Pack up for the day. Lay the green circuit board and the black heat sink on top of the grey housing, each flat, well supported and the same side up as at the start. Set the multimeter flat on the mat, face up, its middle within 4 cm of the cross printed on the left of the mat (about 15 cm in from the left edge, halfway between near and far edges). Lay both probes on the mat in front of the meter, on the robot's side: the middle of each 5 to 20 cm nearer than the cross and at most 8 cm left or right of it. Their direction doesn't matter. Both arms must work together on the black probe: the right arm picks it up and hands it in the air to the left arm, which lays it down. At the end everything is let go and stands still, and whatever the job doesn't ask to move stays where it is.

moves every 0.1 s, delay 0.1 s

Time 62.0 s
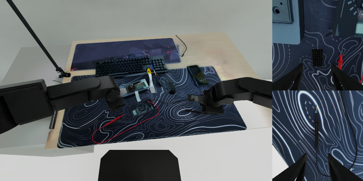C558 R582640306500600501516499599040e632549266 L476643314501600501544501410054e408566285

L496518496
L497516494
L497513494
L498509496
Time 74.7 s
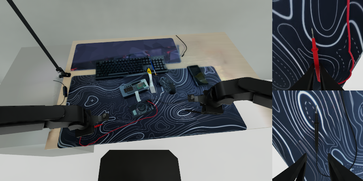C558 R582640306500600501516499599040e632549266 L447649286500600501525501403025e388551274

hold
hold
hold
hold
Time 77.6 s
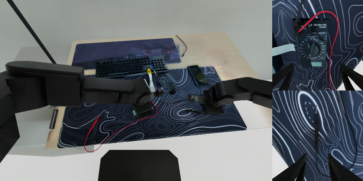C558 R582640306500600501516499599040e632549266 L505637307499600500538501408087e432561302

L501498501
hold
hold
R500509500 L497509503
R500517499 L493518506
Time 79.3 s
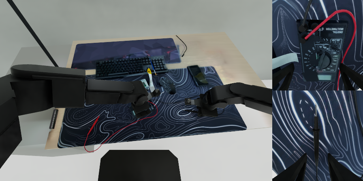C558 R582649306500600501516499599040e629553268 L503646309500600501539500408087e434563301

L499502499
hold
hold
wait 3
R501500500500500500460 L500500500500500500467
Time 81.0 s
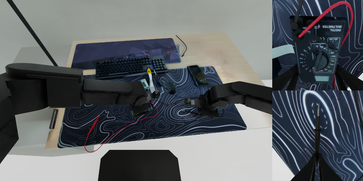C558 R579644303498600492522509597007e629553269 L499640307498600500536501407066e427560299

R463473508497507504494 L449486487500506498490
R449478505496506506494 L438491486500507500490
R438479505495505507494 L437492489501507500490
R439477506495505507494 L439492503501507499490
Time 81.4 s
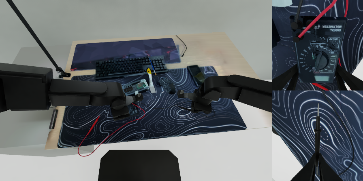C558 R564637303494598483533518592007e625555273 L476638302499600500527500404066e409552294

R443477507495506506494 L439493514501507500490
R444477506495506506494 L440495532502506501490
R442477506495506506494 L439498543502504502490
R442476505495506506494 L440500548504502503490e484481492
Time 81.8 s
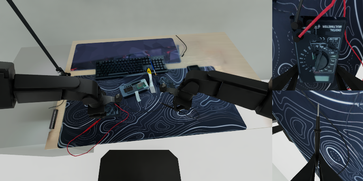C558 R539631303486595473543531585007e613561282 L453638310501600498511498401066e397542289

R443476505495506507494e470497528 L442499547503502503490e488486493
R444476504494506507494e469493530 L454503537502500501490
R450478506495505503494 L463506533503500502490
R447481502494506504494 L478509521
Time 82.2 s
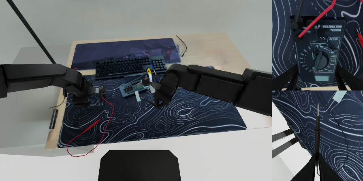C558 R520625303477592467549540577007e602563290 L438641320501600498506498400066e395539288

R448481502494506505494 L489512514502498501490
R456482504494506505494e471491521 L500511507
R464485504495505504494e475486521 L501509502
R480488509499503500494 L499507500
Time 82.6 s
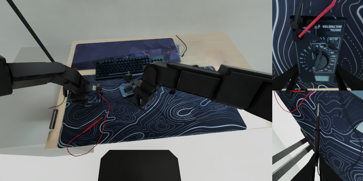C558 R500620303469587460553550569007e589564296 L436646323500600500507500400066e397541289

R483490505498503501494 L499504501
R491492504 L500501502
R496493504e498490506 L501499503
R500494504e501490505 L501499502
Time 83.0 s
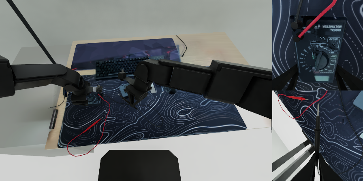C558 R496619302467585459554553566007e586563298 L436646323500600500507500400066e397541289

R502494506 L500499502
R502495505 L501499502
R502495505 L501499502
R501495505 L501499502
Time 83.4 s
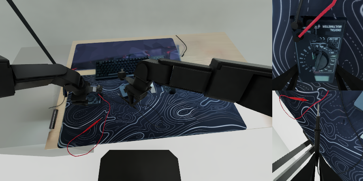C558 R496619303468586460554552567007e585562299 L436646323500600500507500400066e397541289

R500496503
R501498501
hold
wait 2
L500499500500500500521
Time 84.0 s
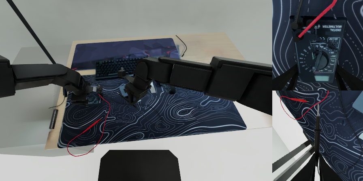C558 R496618304468586460554552567007e585561300 L436646323500600500507500400068e397542289

L499500500500500500521
L500500500500500500515
hold
hold
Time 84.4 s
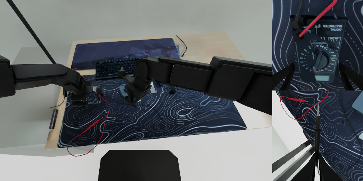C558 R497618304468586460554552567007e586561300 L436646324500600500507500400085e397541289

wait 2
L500489500
L500479500
L503472500505502497500
L501469502511504495500
L505469495517508493500
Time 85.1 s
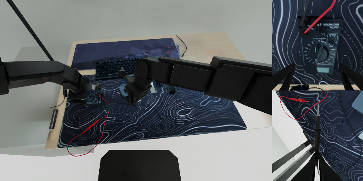C558 R497618304468586460554552567007e586561300 L435639325500600508505508400085e392538286

L511467490521510492500
L527472478522512490490
L537480471523513489490
L544490460520514489486
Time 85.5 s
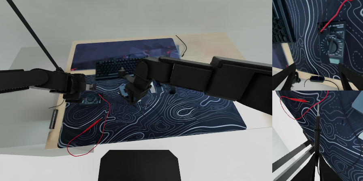C558 R497618304468586460554552567007e586561300 L441628325513589545492546411075e383536275

L541490460520513490492
L538490462520512490488e493523478
L536491462519512491492e496526479
L534491466520511491487
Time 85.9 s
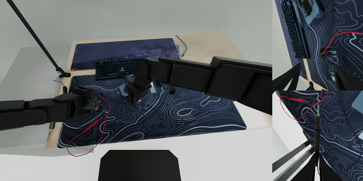C558 R497618304468586460554552567007e586561300 L457624314534565568484575436058e381544268

L534488472522510491492
L535492471521510491487
L537496469520512491492
L527501476518509494489
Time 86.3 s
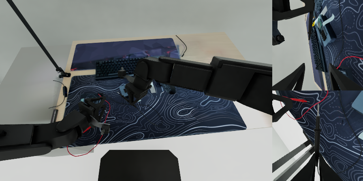C558 R497618304468586460554552567007e586561300 L473615304555529578489595472041e384556264

L520503483516507496494
L518504493511505497494
L515505503506502499500
L513502511503501500500
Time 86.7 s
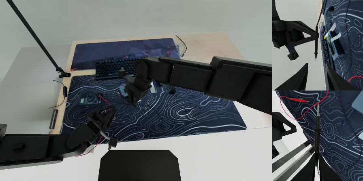C558 R497618304468586460554552567007e586561300 L481616300562513577492599491032e389564264

L512502515
L506502511e504505501
L501498509e501502498
L496499504
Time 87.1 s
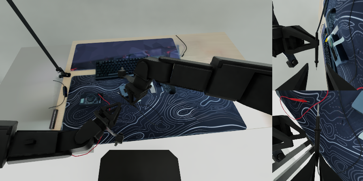C558 R497618304468586460554552567007e586561300 L485615304563510577493599493032e392567266

L497503499
L497503499
L497503499
L497502500
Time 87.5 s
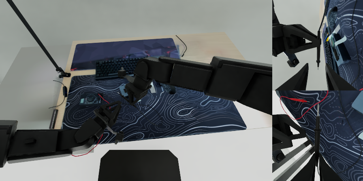C558 R497618304468586460554552567007e586561300 L485615303563511577492599492032e392567266

L498501500
L498500501
L498500501
L498500500
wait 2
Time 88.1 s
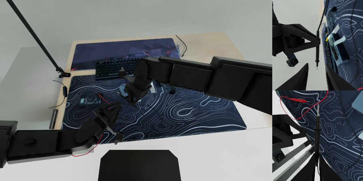C558 R497618304468586460554552567007e586561300 L485616303562512577492599491032e392567266

hold
hold
L506501509
L511502518
L516500521
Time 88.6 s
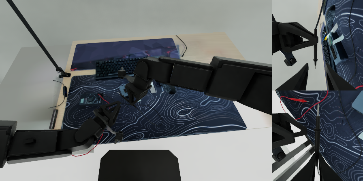C558 R497618304468586460554552567007e586561300 L484618305561515578491599489032e393567266

L519496521503501498500
L514496516
L511498511
L508496508
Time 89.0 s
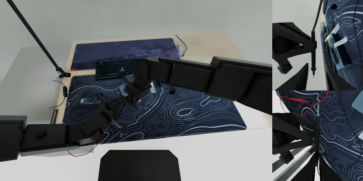C558 R497618304468586460554552567007e586561300 L489619310562513578492599490032e396569269

L508495507
L507495506
L507495505
L506495504
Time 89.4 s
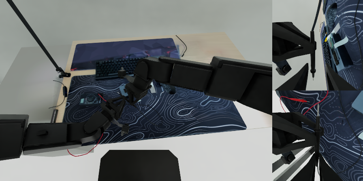C558 R497618304468586460554552567007e586561300 L489619311562513578492599490032e397569270

L506495504
L506495504501500499468
L506495504501500499468
L505496502501501500483
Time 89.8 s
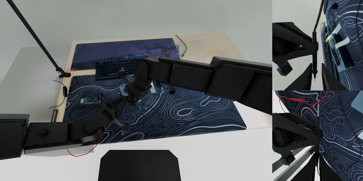C558 R497619304468586460555551566007e586561300 L490618312562512578492599491009e397570270

R497498498 L502498500500500500492
R497498498 L501498500500500500492
R497498498 L502498500500500500492
R498499498 L501498500
R499499498 L501498500
hold
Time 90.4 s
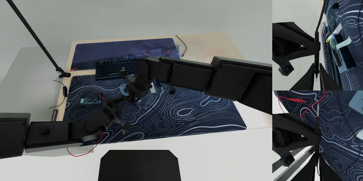C558 R497618304468586460555551566007e586561300 L490618312562512578492599491009e397569271

R499499498
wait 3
R499500499500499501530
R499500499500499501530
R500501501500501500522
R501502503500502499505
R501502503 L500501498
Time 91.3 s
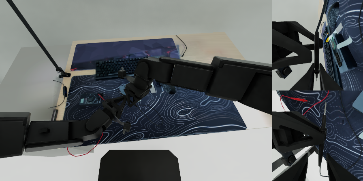C558 R497618304467586460553552567035e586561300 L490617313562512578492599491009e397569271

R501502503 L500501498
R501501502 L500501498
R504491506
R508481511
R517471514501500500508 L495500494495498501492
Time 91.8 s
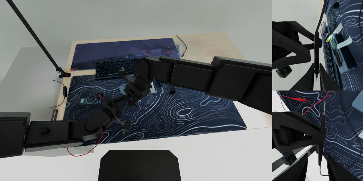C558 R497616304468585458553553566035e588558300 L490617313562512578492599491009e397569271

R527466516502501500508e525463507 L490500489490496502492
R543474506501501500530e540462499 L481498483483492503492
R556483498503499498527 L472502481477489506492
R556490488500500499536 L470502484477490505492
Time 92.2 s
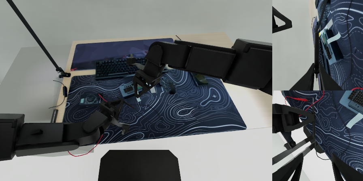C558 R514604308466586461554551567072e601547298 L482622307548541578488591460009e392564269

R550491486499499499524 L470503492477490504492
R535492489499499500522e529478487 L466507498477489506492
R525494492500500500512e520478492 L464506501478488506492
R515496497501499498506 L464505503479488506492e486478495
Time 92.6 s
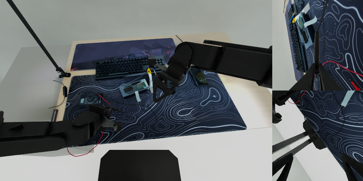C558 R526602304467585460554552566098e611543293 L470628303533569564490570429009e387557268

R506498498 L464507502479488506492e488480495
R502499497 L462508503478487507492
R502499498e499486504 L460510506478487508492
R501499498e499484505 L457511510480487509492
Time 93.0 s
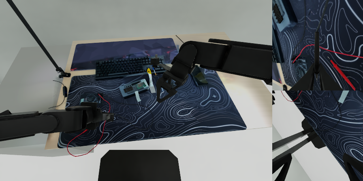C558 R527602304466585459553553566099e613540293 L458633300518591537499538407009e384550268

R504498501 L453515509479486510492
L456515509480487509492
L459514511483488508492
L470515511488490506492
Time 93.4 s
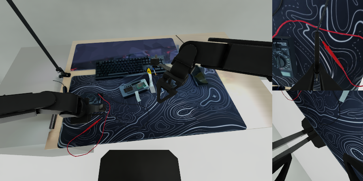C558 R528602304468586460553552567099e612537294 L444639299504600506512506401009e384547271

Re499488504 L480517510493494505492
Re499486504 L489519505496497503492e506511502
R503499502 L491520504e505512500
L493518502
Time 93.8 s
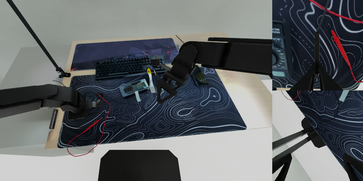C558 R528602304468586460554551567099e612534295 L440646302501600501517500401009e386548273

L494514500
L495509500
L495508498
Re498492503 L495507497
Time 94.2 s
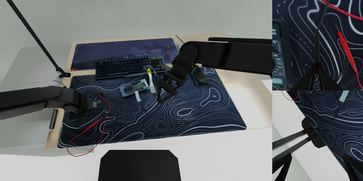C558 R528602304468586460554552567099e612534295 L440648302501600501517501402009e387550273

Re498492503 L495505498
R501499503 L495504498
L496504499
L496504499
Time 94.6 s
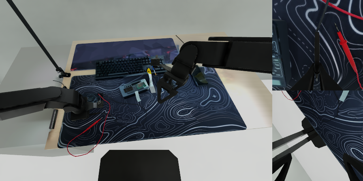C558 R528602304468586460554552567099e612533296 L439648302500600501517501402009e387550273

L497503498
L498501499
hold
hold
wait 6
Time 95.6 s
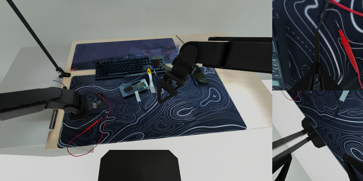C558 R528602304468586460553552567099e612532296 L439649302500600500517500402009e387551273

L499498499
L499495499
L500496499500500500518
L501496500501500499518
L501496500500500499515
L500495501
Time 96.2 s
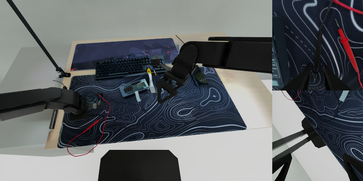C558 R528602304468586460553552567099e612532296 L438649302499600500517500401025e387551273

L501495502
L502495502
L501495502
L501485501
L503475500
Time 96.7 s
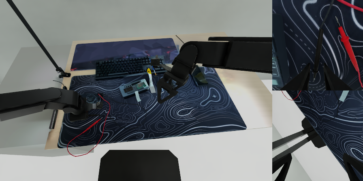C558 R528602304467586460554552567099e612532296 L438648300498600499518499402025e386549272

L503462504502500498526
L505454507502500498526
L505450506502501498540
L507449505503502498536
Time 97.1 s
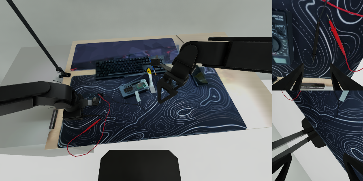C558 R528602304467586460554552567099e612532296 L437633300498600498519499402062e381542269

L506459504503502498538
L506470504502501498521
L505485502501500499509
L504492504e499501497
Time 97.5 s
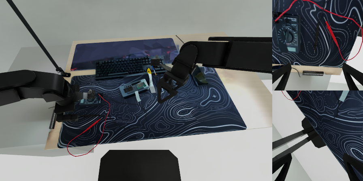C558 R528602304467586460554552567099e612532296 L438622301499600499518500402099e379537267

L502496503
L502498502
hold
hold
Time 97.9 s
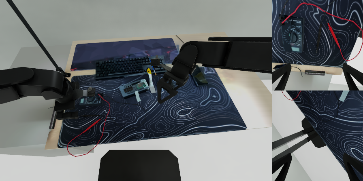C558 R528602304467586460554552567099e612532296 L438621302500600501518501402099e378537267

hold
hold
hold
hold
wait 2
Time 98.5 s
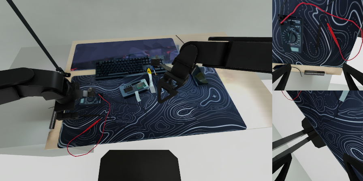C558 R528602304467586460554552567099e612532296 L438621302500600501518501402099e378537267

hold
hold
hold
hold
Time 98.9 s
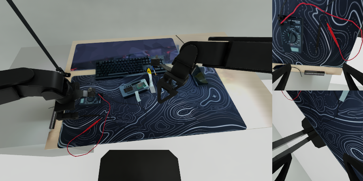C558 R528602304467586460554552567099e612532296 L438621302500600501518501402099e378537267

hold
hold
hold
hold
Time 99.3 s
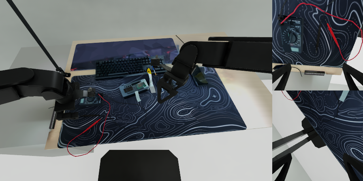C558 R528602304467586460554552567099e612532296 L438621302500600501518501402099e378537267

done
